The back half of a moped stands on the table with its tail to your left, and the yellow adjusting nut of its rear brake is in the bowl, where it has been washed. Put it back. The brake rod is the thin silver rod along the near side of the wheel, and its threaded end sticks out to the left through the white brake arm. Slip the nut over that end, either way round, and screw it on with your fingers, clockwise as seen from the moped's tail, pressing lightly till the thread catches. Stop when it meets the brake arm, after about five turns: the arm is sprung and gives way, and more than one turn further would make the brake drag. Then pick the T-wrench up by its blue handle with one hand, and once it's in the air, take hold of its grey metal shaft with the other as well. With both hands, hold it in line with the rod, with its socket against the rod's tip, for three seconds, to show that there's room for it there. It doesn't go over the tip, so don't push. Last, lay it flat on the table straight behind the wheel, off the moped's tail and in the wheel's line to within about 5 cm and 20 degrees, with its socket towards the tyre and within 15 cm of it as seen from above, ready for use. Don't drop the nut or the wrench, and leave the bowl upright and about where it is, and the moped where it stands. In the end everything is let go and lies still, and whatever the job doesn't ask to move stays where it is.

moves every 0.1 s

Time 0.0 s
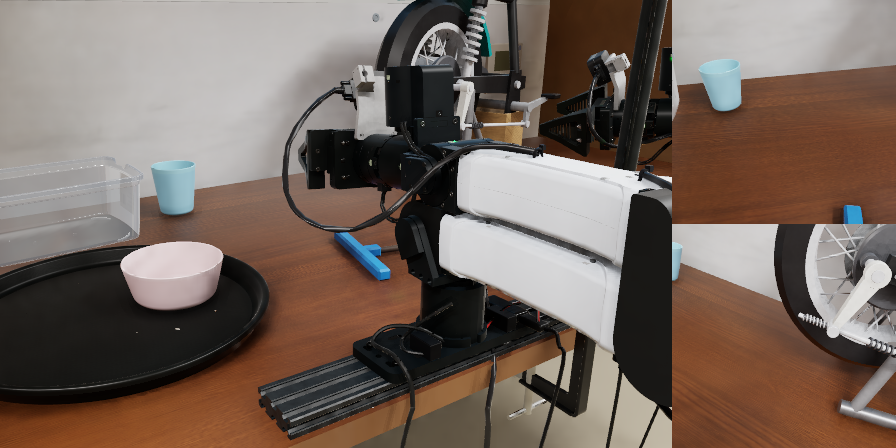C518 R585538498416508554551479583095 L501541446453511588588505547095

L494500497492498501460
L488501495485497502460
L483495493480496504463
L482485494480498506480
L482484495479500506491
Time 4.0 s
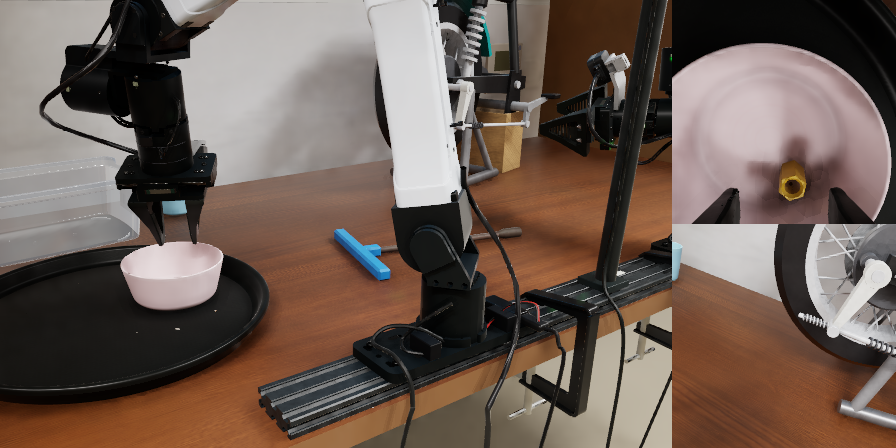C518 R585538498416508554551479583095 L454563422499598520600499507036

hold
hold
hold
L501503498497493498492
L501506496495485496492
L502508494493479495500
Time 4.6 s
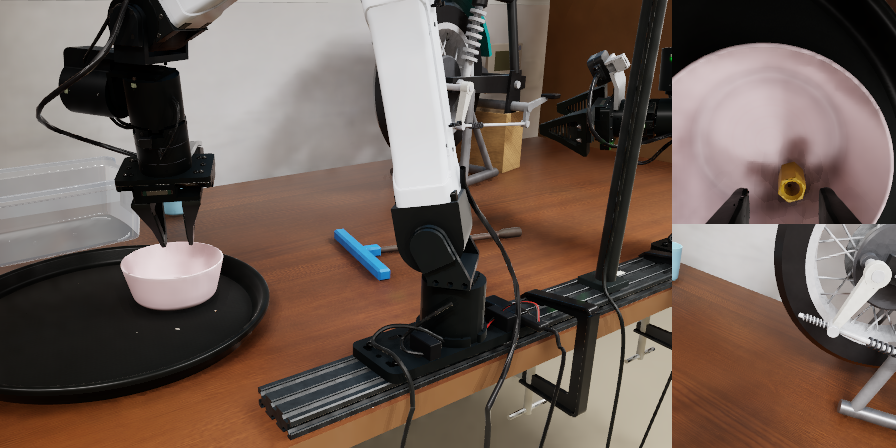C518 R585538498416508554551479583095 L454564422500598520599497513029

L502509493491476495500
L503509492490474495500
L503509492490473496500
L503509493490473497500
L504509493489473497500
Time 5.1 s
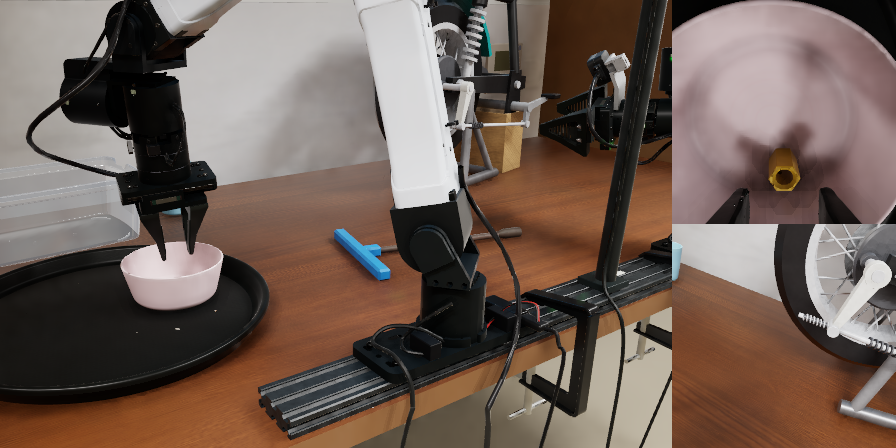C518 R585538498416508554551479583095 L455566420501599512590494543029

L505511492489473497500
L505512492488473497500
L505512491488474498500
L506512491488474498500
L507514492490481499500
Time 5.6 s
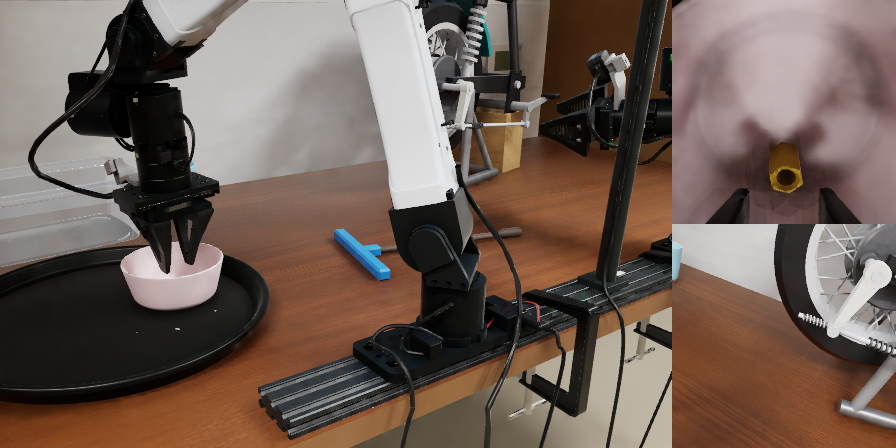C518 R585538498416508554551479583095 L455569418503600504572495569029

L508517493492488499500
L510516494494494498500
L509517495494497499500
L508516496495499499500
L509515496495499499500
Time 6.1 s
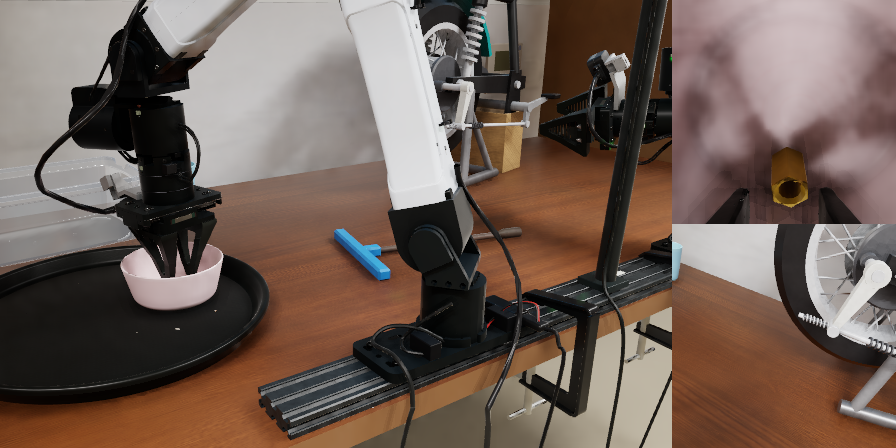C518 R585538498416508554551479583095 L456573417504600501566496575029

L508515497495500499500
L507515497495500499500
L505514498495500499500
L505513498496500499500
L505510498496500500500
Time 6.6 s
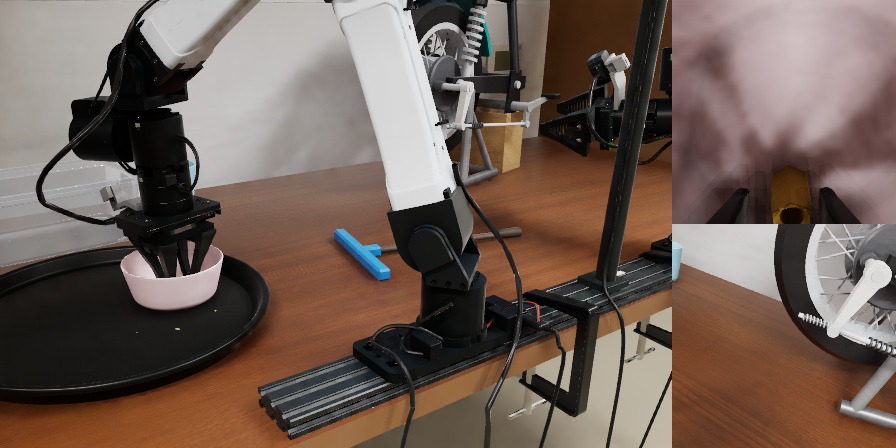C518 R585538498416508554551479583095 L455576417504600501566496575029

L506508497496500500500
L507507497496500499500
L507507497496500499500
L507507497496500499500
L507507497496500500500
L506506497496500500500
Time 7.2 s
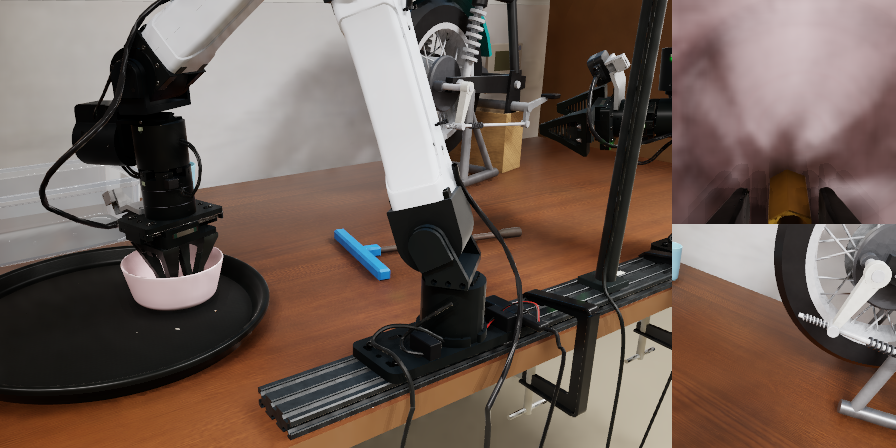C518 R585538498416508554551479583095 L456577417504600500566497575029

L504503498497500500500
L501501498
hold
hold
hold
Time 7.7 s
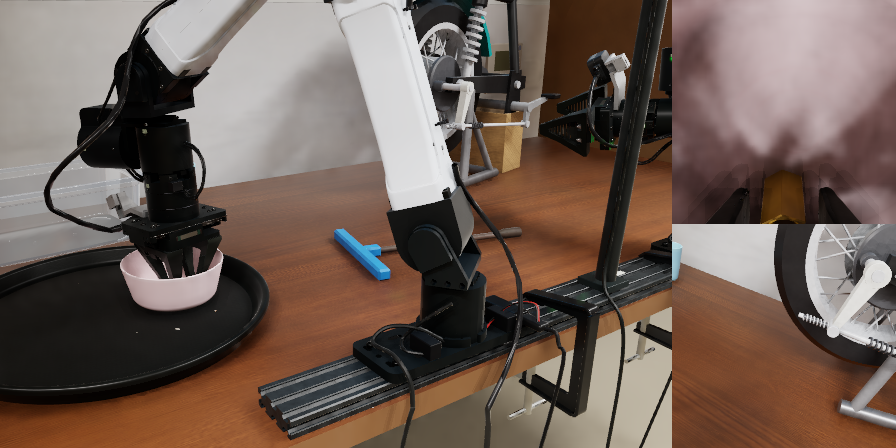C518 R585538498416508554551479583095 L457578416504600497566499575029

hold
hold
L500499501500500500481
L500499501500500500481
L500499501500500500491
L500499501500500500494
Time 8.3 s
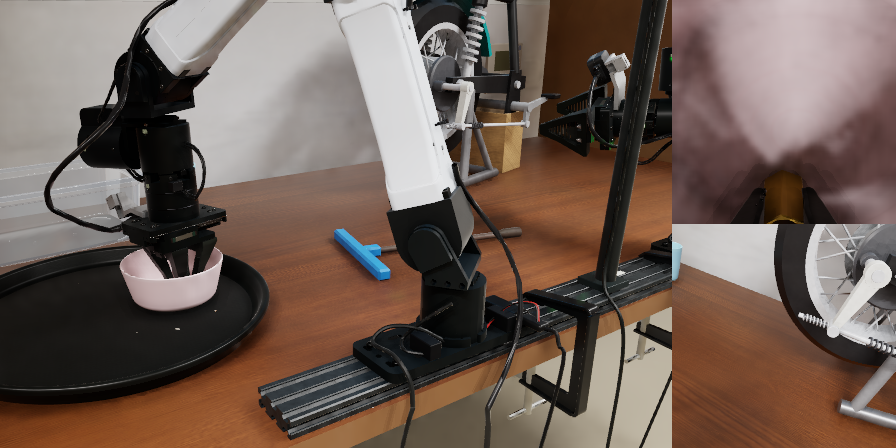C518 R585538498416508554551479583095 L457578416504600497566499575015

L500499501500500500494
L500499500500500500495
L492482504500500500504
L484465508
L481452514503500503500
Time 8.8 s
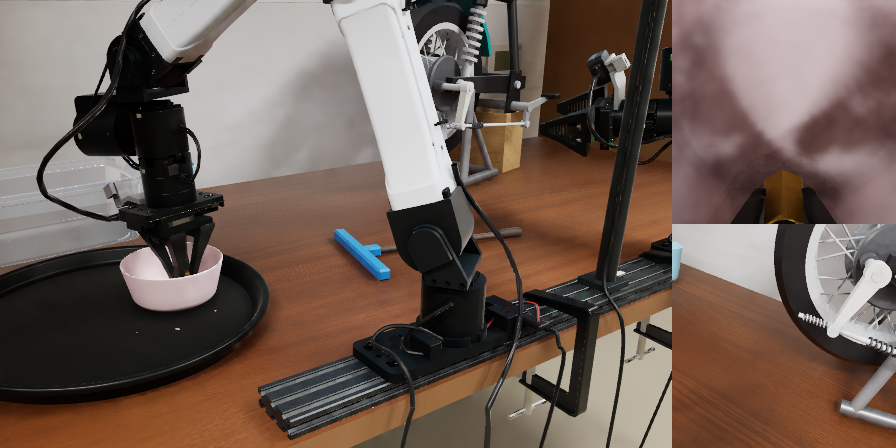C518 R585538498416508554551479583095 L456572417507600496566499575015

L484449517505500506500
L502459522508501506500
L510462530512502509500
L512467529513502509500
L521475530515502507500
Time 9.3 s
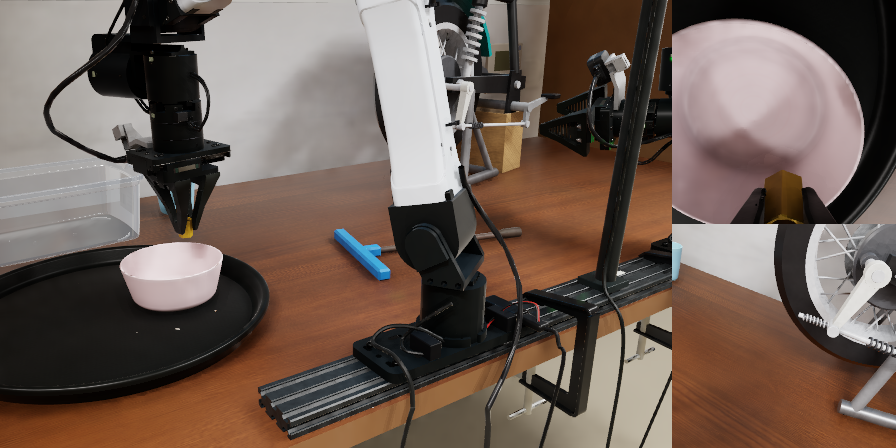C518 R585538498416508554551479583095 L457559425499600503569499572015

L524484532516502506500
L528486534516502505500
L529483537518503505500
L529483537519503504500
L529484535518503503500
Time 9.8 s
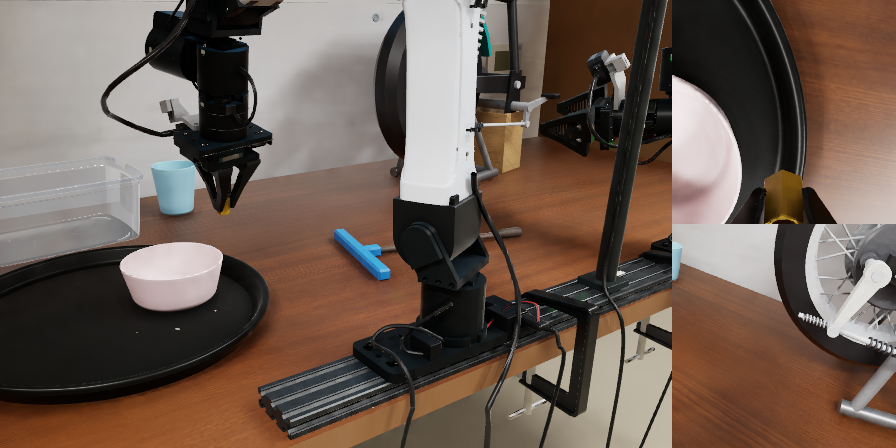C518 R585538498416508554551479583095 L467556438490597521573493568015

L530484535518503502500
L531485536519504501500
L530485534518504501500
L531485534518505500500
L532485534518506499500
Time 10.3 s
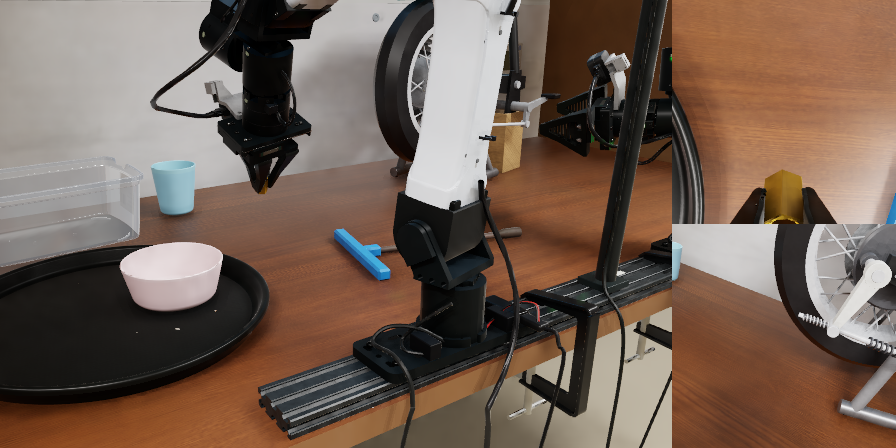C518 R585538498416508554551479583095 L478553452488590541578484560015

L531486532518506498500
L532486532518507498500
L533486533518508497500
L533486531517508497500
L534487530516509496500
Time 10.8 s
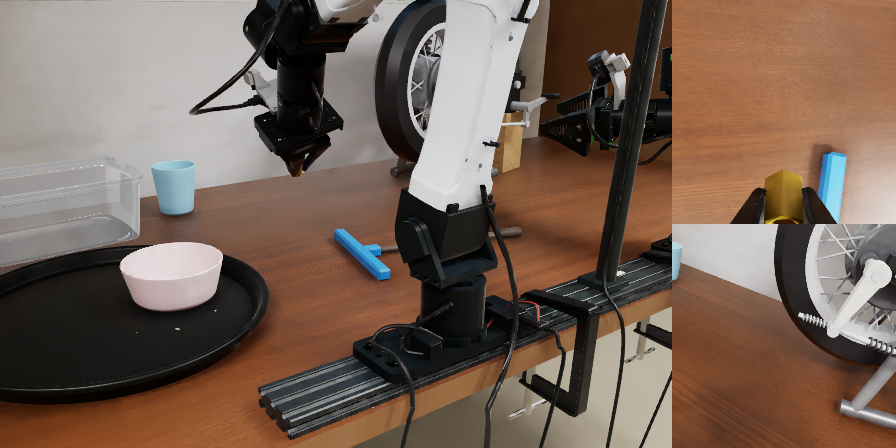C518 R585538498416508554551479583095 L488551466492580560584473547015

L535487531517509496500
L533487528516509495500
L534488527515510494500
L534488528515511494500
L532489526514511494500
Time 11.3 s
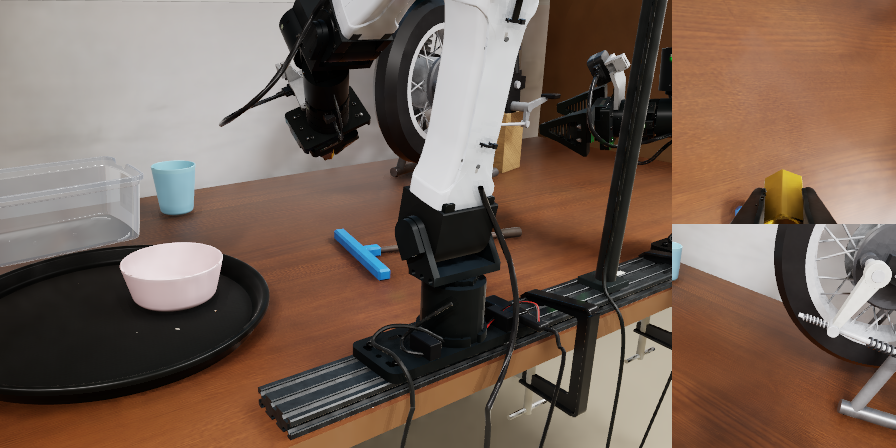C518 R585538498416508554551479583095 L500547479501565576588464530015

L534494525512512493500
L535498527512513493500
L533500524510513493500
L534501523509514492500
L535500525510515492500
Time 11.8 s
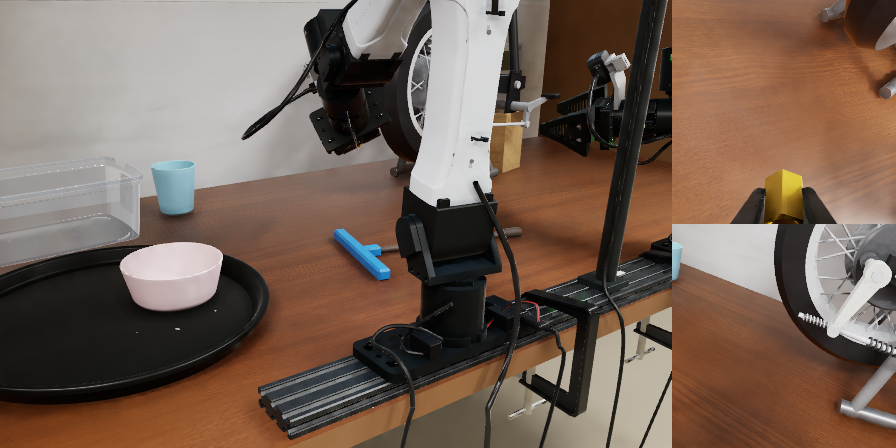C518 R585538498416508554551479583095 L511546492515551585589456510015

L533499521509514493500
L535500520508515493500
L535498523510516493500
L532499521509515493500
L533497522508516493500
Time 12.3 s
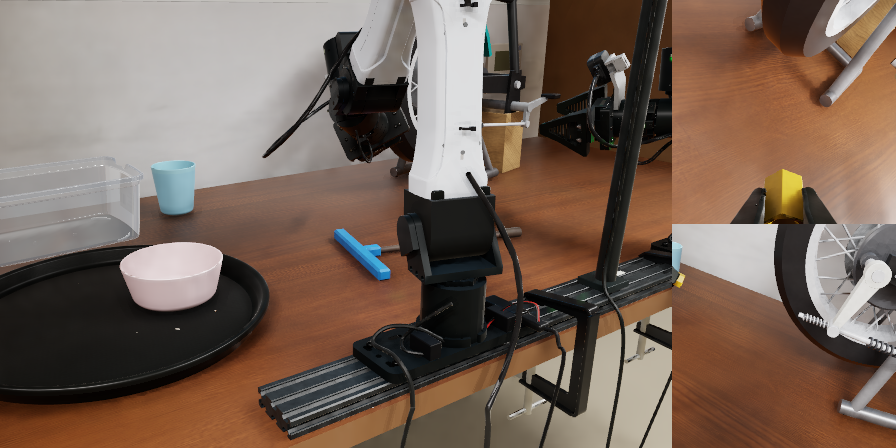C518 R585538498416508554551479583095 L522548502532539586586450490015

L534491527511517493500
L530487526511516495500
L530488525510517494500
L528487524510517495500
L528487524510517495500
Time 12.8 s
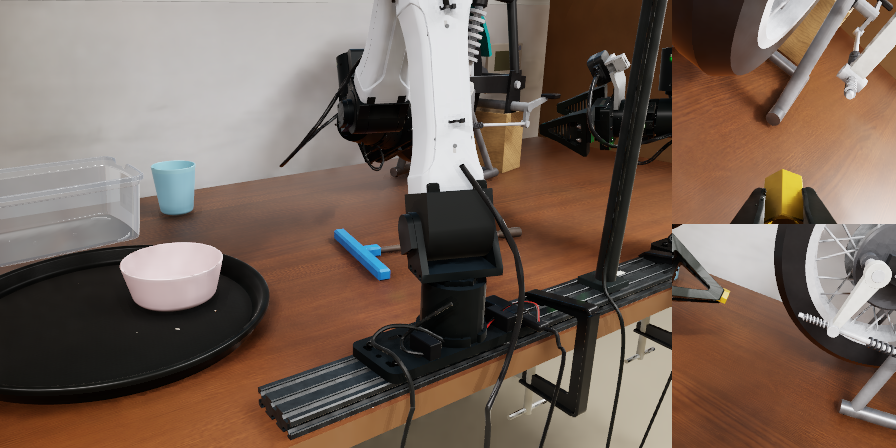C518 R585538498416508554551479583095 L533548512550526583579447469015

L521489515507513496500
L518489512506511497500
L516488512507510497500
L515488513508510498500
L514490511506509498500
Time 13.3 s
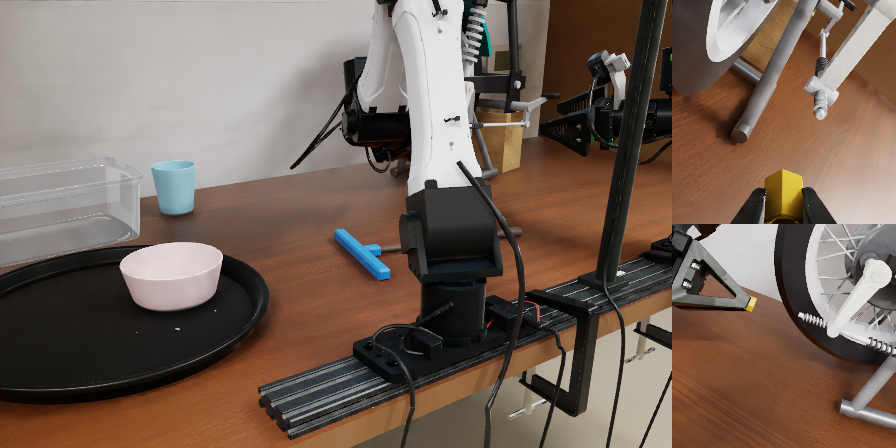C518 R585538498416508554551479583095 L539548517559520578573446459015

L512491509505508498500
L511489509506508498500
L510489509505507499500
L510490508505507499500
L509490508505507499500
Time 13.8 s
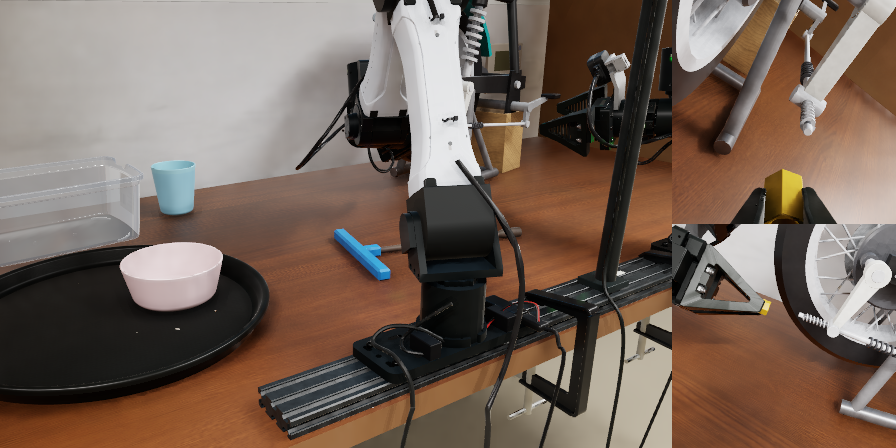C518 R585538498416508554551479583095 L542548520563516576570446453015

L507492506505506499500
L505492504504505500500
L504491502504504500500
L503490503504504500500
L503491503503503500500
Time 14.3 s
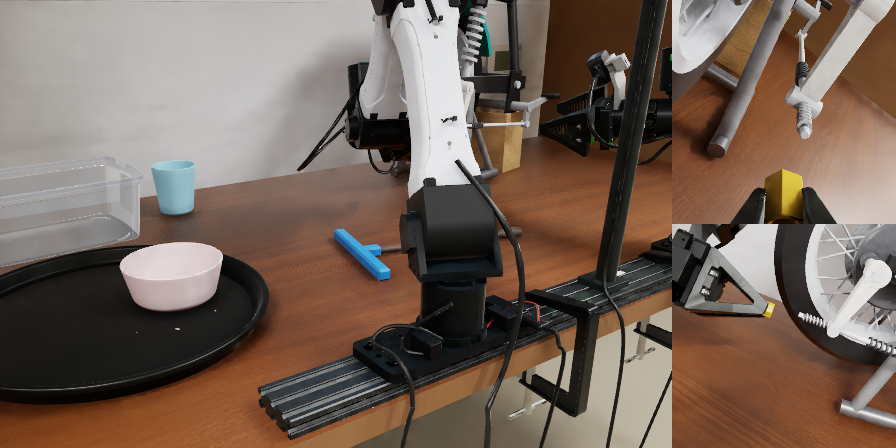C518 R585538498416508554551479583095 L543548521565515574568446451015

L503491503503503500500
L502493502503503500500
L502496500
hold
hold
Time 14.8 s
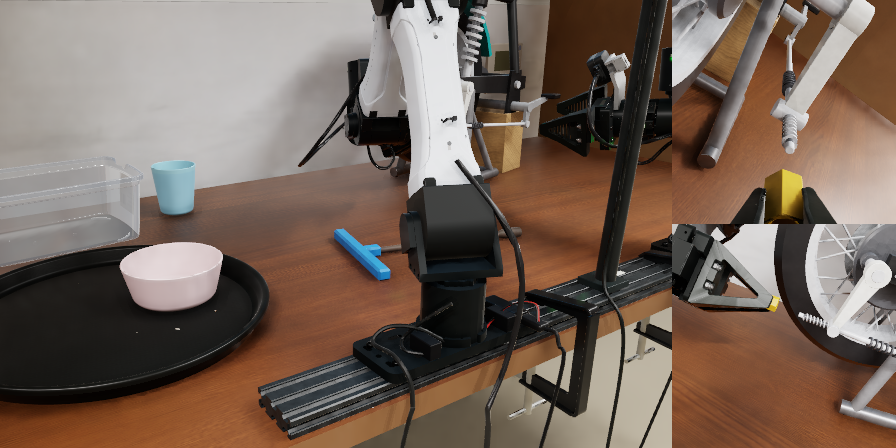C518 R585538498416508554551479583095 L544545521567513573567447448015

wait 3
L503500503
L506500505
L508501505
L506501504
L504501506
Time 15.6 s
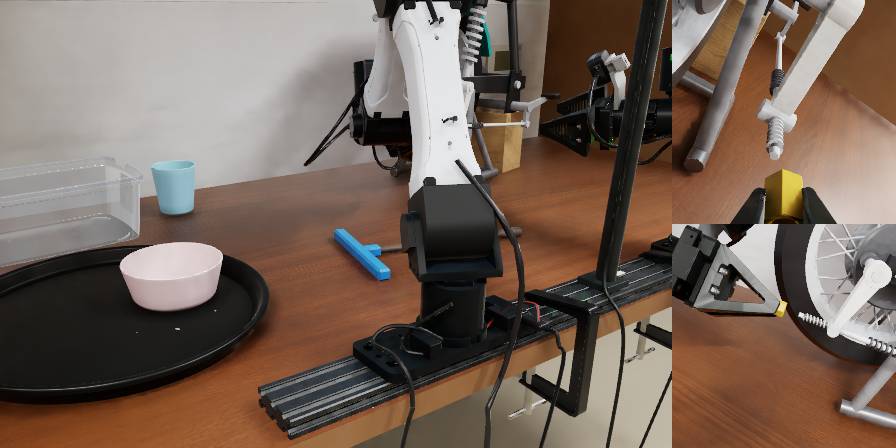C518 R585538498416508554551479583095 L547546522569513571565447446015

L502501508499497500500
L501501508499497500500
L501502507499497500500
L500503506499496500500
L499503506499496500500
